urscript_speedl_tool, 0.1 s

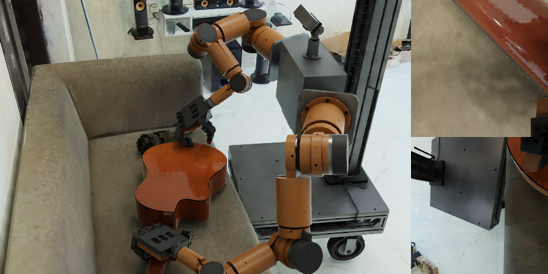R -13 1151 1647, 49 87 2, 76 -42 -50, 75, tips -94 -68 154, -120 -137 134, -98 -159 133, -37 -90 42, -19 -109 34. L -159 1255 1078, -2 100 -3, -99 -1 15, 28, tips -95 77 146, -103 121 141, -66 122 142, -37 90 38, -18 109 35. Camera 1279, 0 56 83, 100 0 0

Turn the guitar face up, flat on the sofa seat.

speedl(in_tool([0.014, 0.034, -0.076, 0.00, 0.00, 0.00]), a=5) # right
rq_move(128) # right
set_thumb([0.000, 0.000, 0.000]) # right
set_index([-0.002, -0.025, 0.061]) # right
set_middle([0.002, -0.019, 0.054]) # right
set_ring([0.000, 0.000, 0.000]) # right
set_little([0.000, 0.000, 0.000]) # right
speedl(in_tool([0.001, 0.015, -0.066, -0.37, 0.15, 0.00]), a=5) # left
rq_move(210) # left
set_thumb([-0.008, 0.010, -0.010]) # left
set_index([0.000, 0.000, 0.000]) # left
set_middle([0.000, 0.000, 0.000]) # left
set_ring([0.000, 0.000, 0.000]) # left
set_little([0.000, 0.000, 0.000]) # left
